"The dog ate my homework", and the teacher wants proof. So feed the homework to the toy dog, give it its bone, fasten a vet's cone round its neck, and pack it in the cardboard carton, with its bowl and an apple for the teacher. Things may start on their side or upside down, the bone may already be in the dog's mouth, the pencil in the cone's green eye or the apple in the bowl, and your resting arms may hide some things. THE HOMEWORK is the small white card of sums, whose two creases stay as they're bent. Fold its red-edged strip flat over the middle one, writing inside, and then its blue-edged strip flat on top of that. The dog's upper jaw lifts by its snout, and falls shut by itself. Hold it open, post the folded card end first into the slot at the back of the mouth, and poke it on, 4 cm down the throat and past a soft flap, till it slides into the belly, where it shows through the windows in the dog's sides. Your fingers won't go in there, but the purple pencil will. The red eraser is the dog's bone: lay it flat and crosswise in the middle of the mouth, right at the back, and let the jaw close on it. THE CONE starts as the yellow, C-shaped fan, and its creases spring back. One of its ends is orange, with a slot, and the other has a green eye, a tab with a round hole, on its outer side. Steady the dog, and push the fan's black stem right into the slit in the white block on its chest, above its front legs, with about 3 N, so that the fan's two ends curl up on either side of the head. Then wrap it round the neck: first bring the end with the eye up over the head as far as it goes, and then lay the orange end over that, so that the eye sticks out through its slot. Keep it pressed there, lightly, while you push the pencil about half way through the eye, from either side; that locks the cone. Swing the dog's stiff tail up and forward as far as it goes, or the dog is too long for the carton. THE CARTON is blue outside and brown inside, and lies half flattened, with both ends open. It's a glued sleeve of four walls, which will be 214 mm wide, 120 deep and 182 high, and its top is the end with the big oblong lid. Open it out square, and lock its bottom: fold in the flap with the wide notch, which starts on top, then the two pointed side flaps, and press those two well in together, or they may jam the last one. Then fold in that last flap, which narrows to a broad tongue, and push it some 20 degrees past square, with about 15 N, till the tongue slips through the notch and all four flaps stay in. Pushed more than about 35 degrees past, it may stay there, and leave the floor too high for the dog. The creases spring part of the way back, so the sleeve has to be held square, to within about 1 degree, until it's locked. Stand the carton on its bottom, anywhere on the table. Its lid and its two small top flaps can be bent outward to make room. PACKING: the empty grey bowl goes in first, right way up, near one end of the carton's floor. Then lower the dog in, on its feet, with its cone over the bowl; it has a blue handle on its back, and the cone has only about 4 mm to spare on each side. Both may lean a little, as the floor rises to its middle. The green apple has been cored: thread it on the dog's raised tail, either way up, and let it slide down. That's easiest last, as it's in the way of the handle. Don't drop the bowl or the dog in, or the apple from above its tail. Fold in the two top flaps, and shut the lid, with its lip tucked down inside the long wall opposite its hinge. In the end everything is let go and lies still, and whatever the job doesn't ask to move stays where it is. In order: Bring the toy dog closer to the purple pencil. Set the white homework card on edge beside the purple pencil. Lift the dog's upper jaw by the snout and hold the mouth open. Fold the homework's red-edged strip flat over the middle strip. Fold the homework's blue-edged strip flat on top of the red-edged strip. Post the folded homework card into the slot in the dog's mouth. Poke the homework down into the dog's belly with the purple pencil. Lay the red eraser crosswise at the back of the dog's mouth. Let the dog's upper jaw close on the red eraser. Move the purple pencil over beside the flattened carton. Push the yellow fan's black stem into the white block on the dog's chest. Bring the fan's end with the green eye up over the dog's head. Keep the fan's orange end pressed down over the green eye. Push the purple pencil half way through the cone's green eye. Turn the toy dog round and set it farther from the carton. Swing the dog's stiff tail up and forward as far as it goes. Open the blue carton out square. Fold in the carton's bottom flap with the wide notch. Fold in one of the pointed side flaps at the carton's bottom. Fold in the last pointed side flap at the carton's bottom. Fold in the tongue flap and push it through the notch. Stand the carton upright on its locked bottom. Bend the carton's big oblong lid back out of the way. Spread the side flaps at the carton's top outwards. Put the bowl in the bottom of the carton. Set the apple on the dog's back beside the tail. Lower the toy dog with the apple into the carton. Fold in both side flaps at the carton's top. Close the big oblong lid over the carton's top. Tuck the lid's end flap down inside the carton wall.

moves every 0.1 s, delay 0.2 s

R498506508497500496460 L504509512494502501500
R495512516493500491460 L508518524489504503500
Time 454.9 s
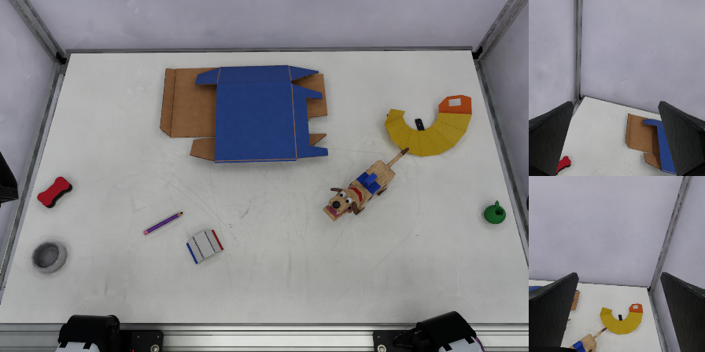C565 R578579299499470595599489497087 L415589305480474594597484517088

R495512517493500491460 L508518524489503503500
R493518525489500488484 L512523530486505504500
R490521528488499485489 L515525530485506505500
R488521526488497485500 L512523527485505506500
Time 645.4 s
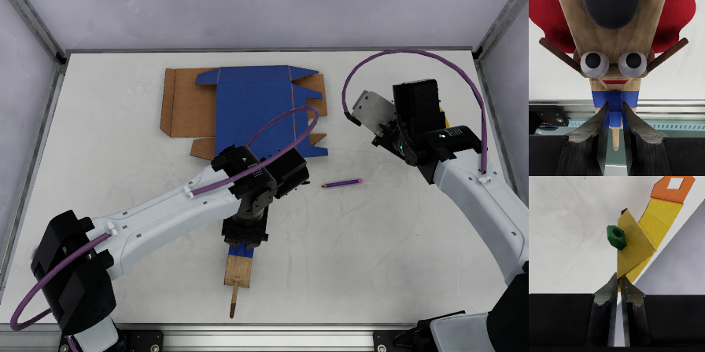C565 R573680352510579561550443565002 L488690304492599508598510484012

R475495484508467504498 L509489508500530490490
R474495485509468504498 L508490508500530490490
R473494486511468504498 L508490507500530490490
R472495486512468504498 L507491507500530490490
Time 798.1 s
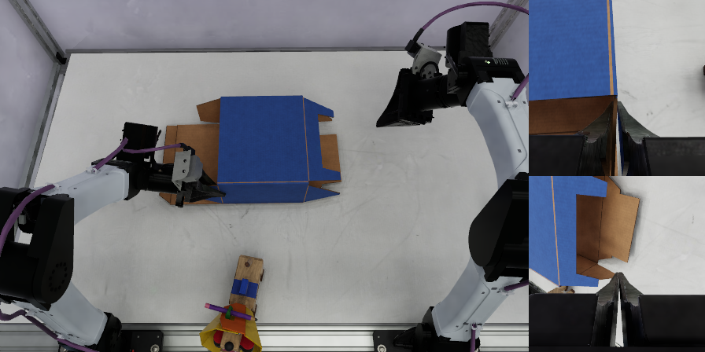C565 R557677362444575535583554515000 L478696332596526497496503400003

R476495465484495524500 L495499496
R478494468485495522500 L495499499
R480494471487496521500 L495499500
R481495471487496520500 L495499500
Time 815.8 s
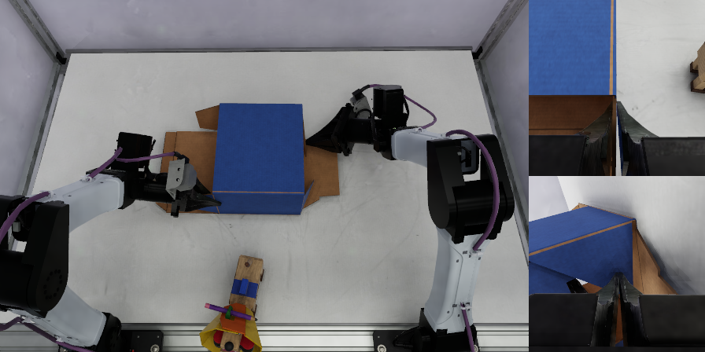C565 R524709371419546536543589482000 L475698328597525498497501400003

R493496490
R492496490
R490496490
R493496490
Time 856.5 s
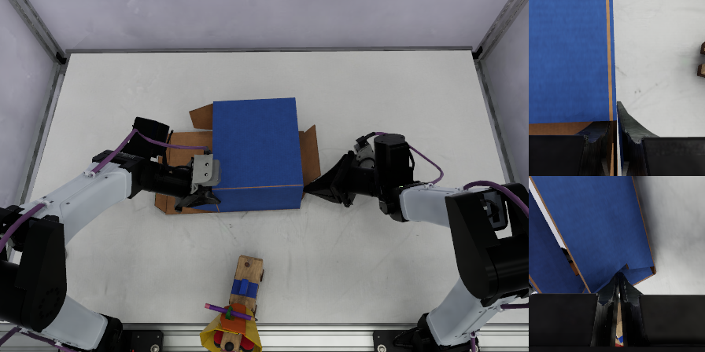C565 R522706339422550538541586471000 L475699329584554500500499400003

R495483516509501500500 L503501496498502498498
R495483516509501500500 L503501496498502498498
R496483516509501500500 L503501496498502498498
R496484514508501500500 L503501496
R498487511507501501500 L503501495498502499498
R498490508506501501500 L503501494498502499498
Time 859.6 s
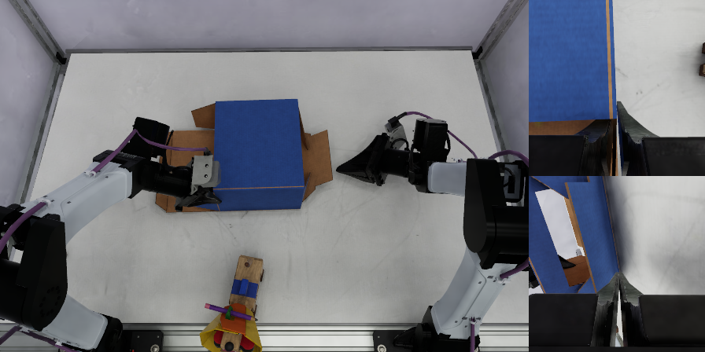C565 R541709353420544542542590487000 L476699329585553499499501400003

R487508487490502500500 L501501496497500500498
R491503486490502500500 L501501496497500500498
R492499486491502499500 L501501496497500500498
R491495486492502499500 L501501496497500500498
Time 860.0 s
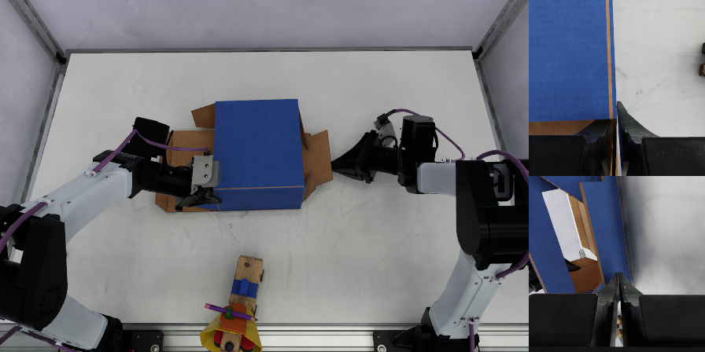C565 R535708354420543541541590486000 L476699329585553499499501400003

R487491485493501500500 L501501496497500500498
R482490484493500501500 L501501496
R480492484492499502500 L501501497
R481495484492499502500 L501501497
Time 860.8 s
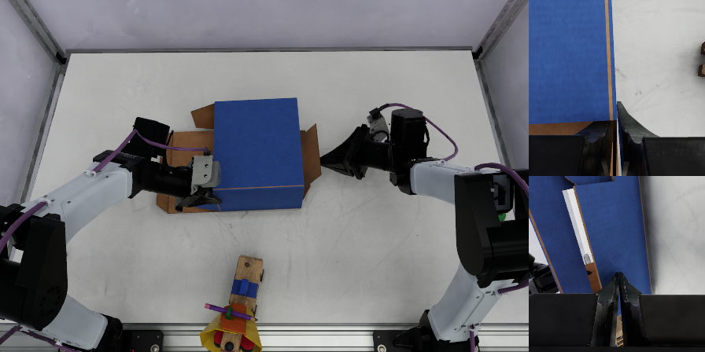C565 R529701354422545544543589484000 L476699329585553499498501400003

R486501485494498502500 L501501497
R485500485494497502500 L501501497
R484500486494497502500 L501501497
R487501486495497502500 L501501497
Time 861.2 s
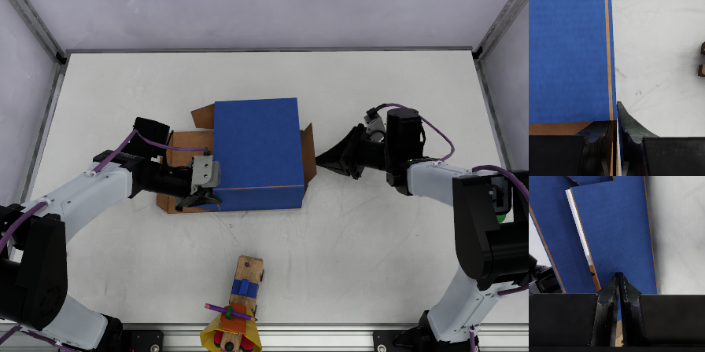C565 R527701354423546544543589482000 L476699329585553499498501400003

R490502487495497502500 L501501497
R492503487495497502500 L501501497
R493503487495497502500 L501501497
R493503487495497502500 L501501497
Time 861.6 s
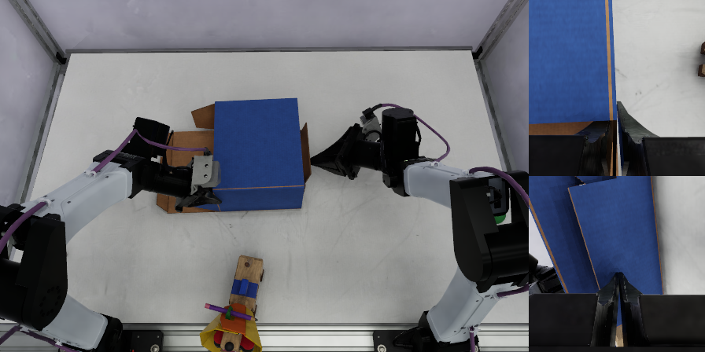C565 R525700354423546544543589481000 L476699329585553499498501400003

R494503487496497502500 L501501497
R494503487496497502500 L501501497
R494503487496497502500 L501501497
R494503487496497502500 L501501497
R494503487496497502500 L501501497
R494503487496497502500 L501501497
R494503487496497501500 L501501497
R495503488496497501500 L501501497
R497504490496497501500 L501501497
R499505491496498501500 L501501497
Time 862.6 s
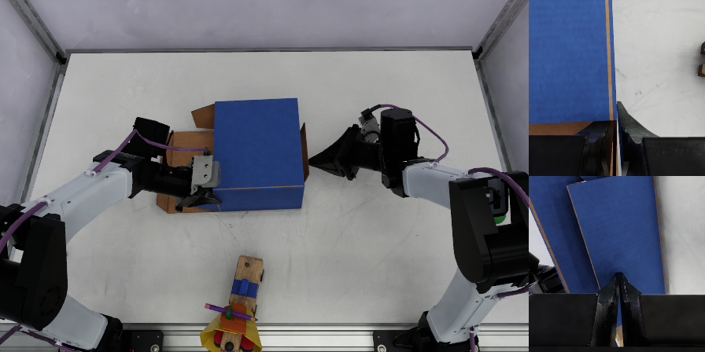C565 R524700353422546543542589481000 L476699329585553499498501400003

R499505492496498501500 L501501497
R499505491496498501500 L501501497
R499505492496498501500 L501501497
R499505492496498501500 L501501497
R499505492496498501500 L501501497
R499505491496498501500 L501501497
R499505492496498501500 L501501497
R499505492496498501500 L501501497
R499505492497498501500 L501501497
R500505492497498501500 L501501497
R495507492497498501500 L501501497
R490508492497498500500 L501501497
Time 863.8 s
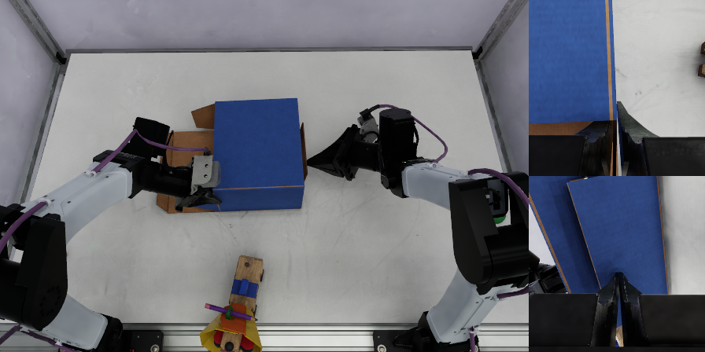C565 R524699353422546543542589481000 L476699329585553499498501400003

R486509493497498500500 L501501497
R484511493497498500500 L501501497
R485513495 L501501497
R487515497497501499500 L501501497
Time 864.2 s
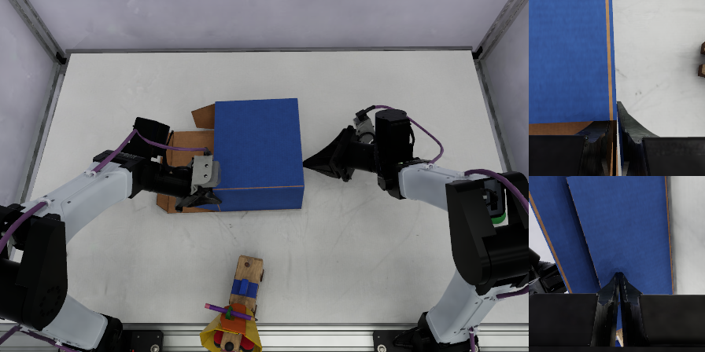C565 R521699351421545541541589481000 L476699329585553499498501400003

R487515497 L501501497
R485516495 L501501497
R485517494 L501501497
R484517493497498500500 L501501497
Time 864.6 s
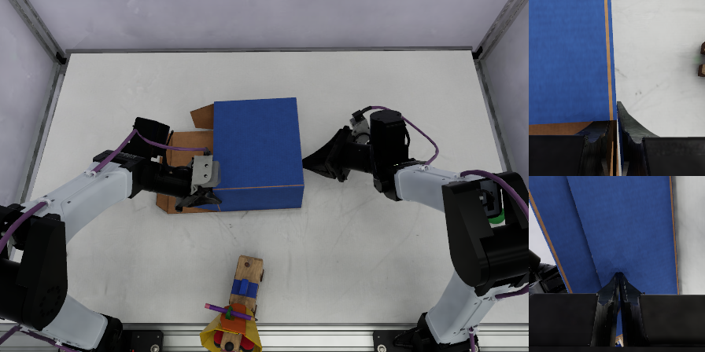C565 R519699352422545543541589480000 L476699329585553499498501400003

R482518492497498500500 L501501497
R481518490497497500500 L501501497
R480519489496497499500 L501501497
R484518489496497499500 L501501497
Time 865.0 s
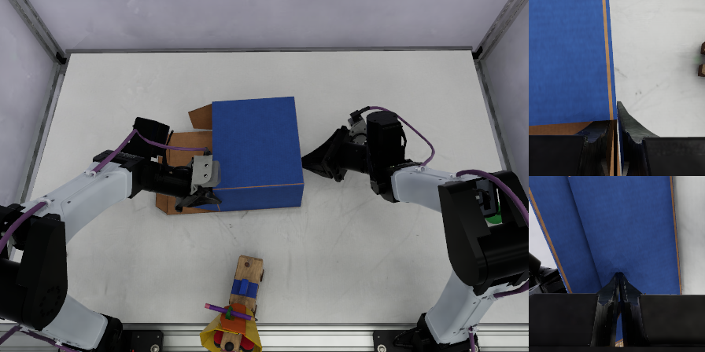C565 R517699352422545545540589481000 L476699329585553499499501400003

R491519491495498499500 L501501497
R495519493495498499500 L501501497
R496519493495498499500 L501501497
R496519493495498499500 L501501497
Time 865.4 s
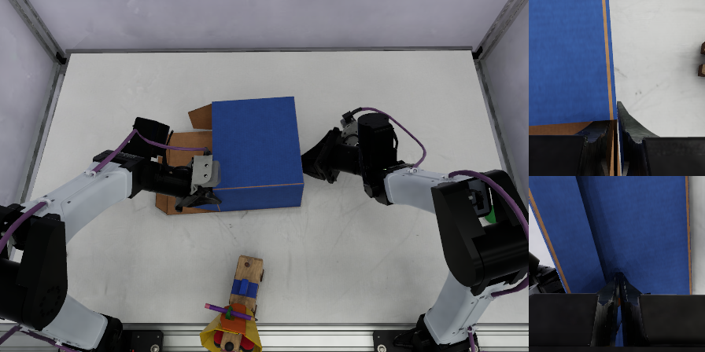C565 R514699351422544544540590482000 L476699329585553499499501400003

R496519493495498499500 L501501497
R496519493495498499500 L501501497
R496519493495498499500 L501501497
R502519495495498499500 L501501497
R508518497496497499500 L501501497
R513518499496496499500 L501501497
R518518500495496499500 L501501497
R524518503496496498500 L501501497
R528516507496498497500 L501501497
R534515510497498496500 L501501498
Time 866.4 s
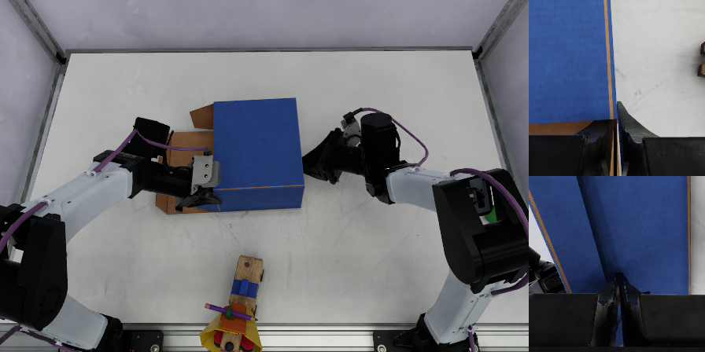C565 R515699351419543541539590482000 L476699329585553499498500400003

R538515512497499496500 L500501498
R542514512497499496500 L500501498
R542514510497500496500 L500501498
R536515506496500496500 L500501498
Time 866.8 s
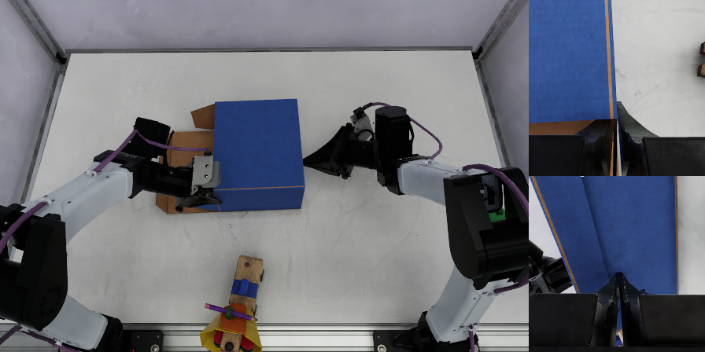C565 R522698353418543539539590483000 L476699329585553499498500400003

R530515504496500497500 L500501498
R526515503496500497500 L500501498
R524514503496500497500 L500501498
R523515504496500497500 L500501498
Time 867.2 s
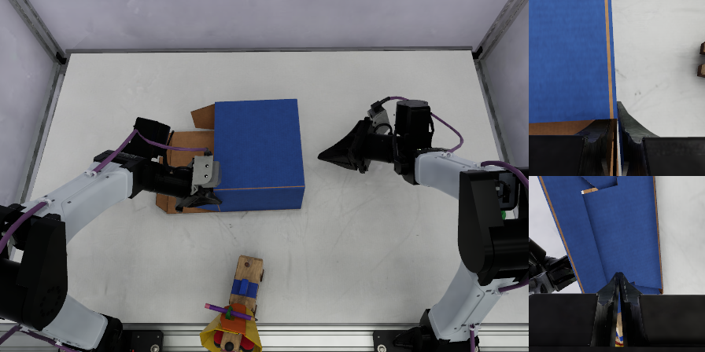C565 R530697355419543539540590483000 L476699329585553499498500400003

R522515504496501497500 L500501498
R521516504496501497500 L500501498
R520516503496501498500 L500501498
R520515504496501498500 L500501498
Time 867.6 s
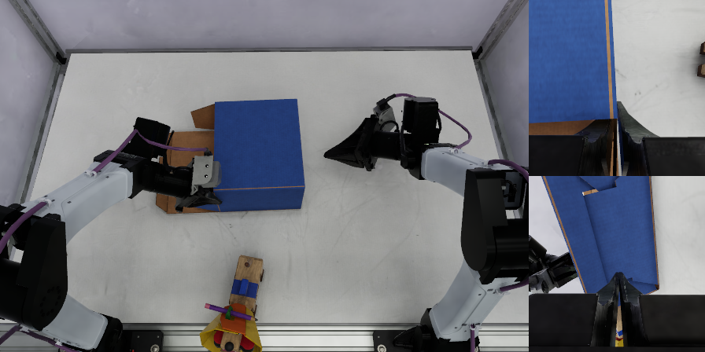C565 R534697356418544538540590484000 L476699329585553499498500400003

R519514504497501498500 L500501498
R517515503497501498500 L500501498
R514515503497501498500 L500501498
R512515502496501498500 L500501498
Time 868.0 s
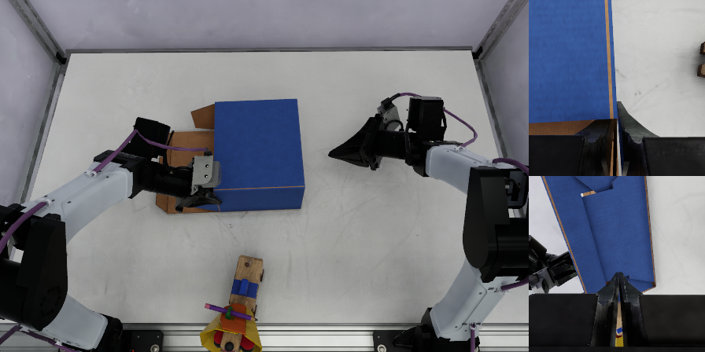C565 R536697356418544538541590484000 L476699329585553499498500400003

R512515503496502498500 L500501498
R512515503496502498500 L500501498
R512515503496502498500 L500501498
R512515503496502498500 L500501498
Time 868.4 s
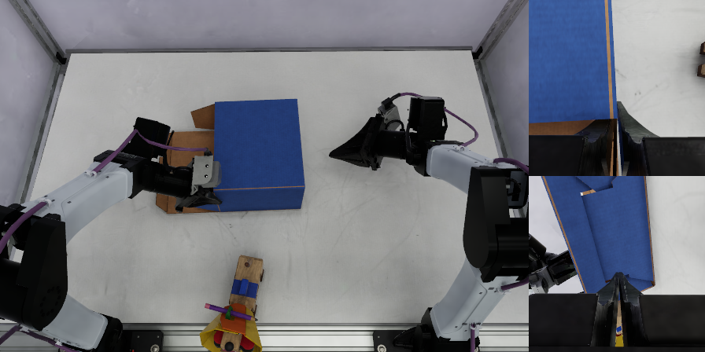C565 R536697356418544537541590484000 L476699329585553499498500400003

R512515503496502498500 L500501498
R513515504497502498500 L500501498
R513515504497502498500 L500501498
R511513503497502498500 L500501498
R508510502497501498500 L500501498
R507509502 L500501498
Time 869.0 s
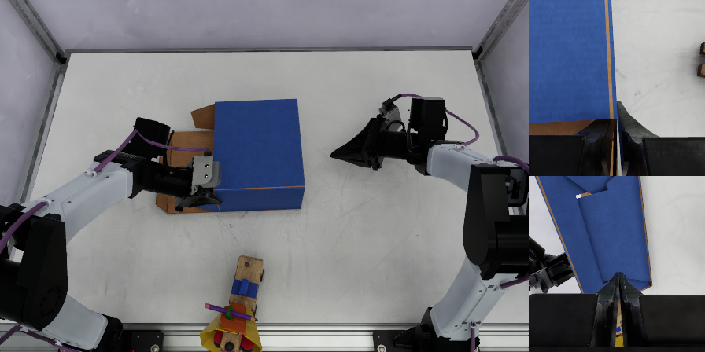C565 R537698357419544537541590482000 L476699329585553499498500400003

R508509502 L500501498
R508509502 L500501498
R508510502 L500501498
R508509502 L500501498
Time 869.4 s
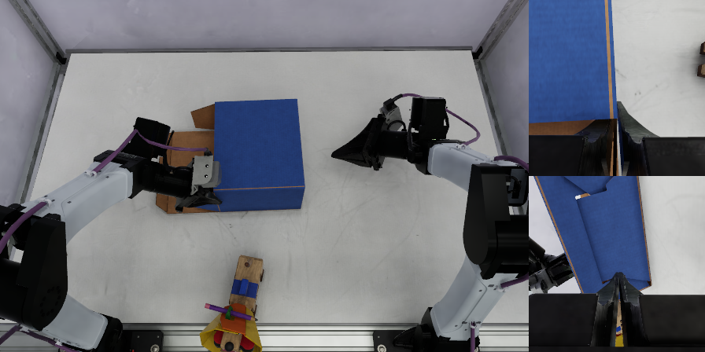C565 R538698357419545537541589482000 L476699329585553499498500400003

R508509502 L500501498
R508509502 L500501498
R507509502 L500501498
R507509502 L500501498
R507509502 L500501498
R508509503 L500501498
R508509503 L500501498
R508509503 L500501498
R508509503 L492489499500501505498
R507509502 L484476501502502509498
R506509502 L483475502502502510498
R506507501 L476466506506502514498
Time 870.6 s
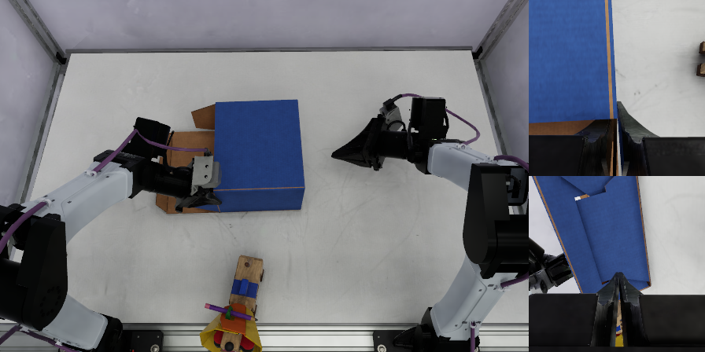C565 R538698357419545537541589482000 L476698328584554497497500400003

R506507501 L470462506508503517498
R506507501 L470461507509503517498
R505507501 L464457507511503520498
R505507501 L460455507513504522498
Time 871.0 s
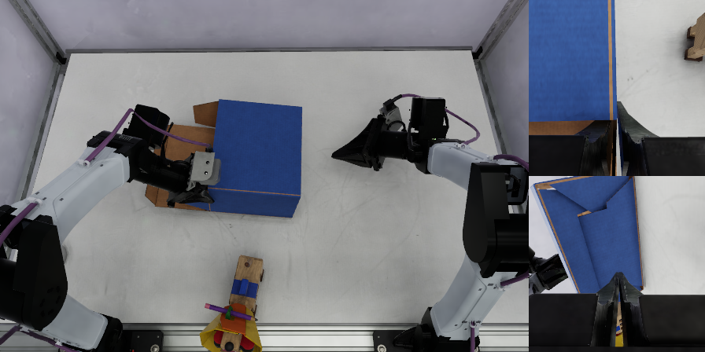C565 R538699357419545537541589482000 L472693328577563492491498400003

R505506501 L466462508513503518498
R504505501 L466461507514503519498
R504504501 L466460507515504520498
R503504501 L466456507517505524498
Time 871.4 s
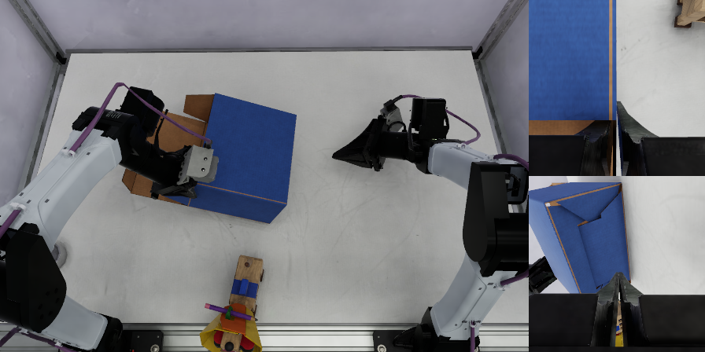C565 R538699357419546537542589481000 L465686327563577490486498401003

R503504501 L467455505518507526498
R503504502 L471456503519508526498
R503504502 L473457502519508526498
R497491499501500499500 L476460502519507525498
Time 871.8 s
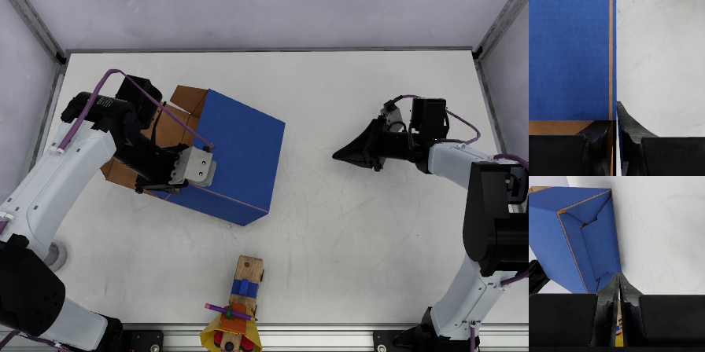C565 R538699357419546537542589481000 L457679326544589490479499402003

R490477497 L478462502519507525498
R490476497502500498500 L482467505518504518498
R484464496504500498500 L484470505517502516498
R479458496505500497500 L485472504517501514498
